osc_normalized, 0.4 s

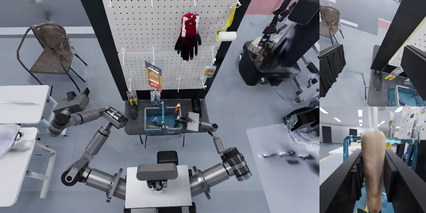R 412 -156 226, 19 97 13, 98 -20 7, 20. L 409 403 627, 90 -1 -43, 10 -97 24, 72. Camera -119 -9 1399, 48 -2 -88, -4 -100 0

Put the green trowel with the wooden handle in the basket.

[-0.087, -0.077, -0.155, 0.085, -0.028, -0.098, 1.00, 0.000, 0.000, 0.000, 0.000, 0.000, 0.000, -1.00]
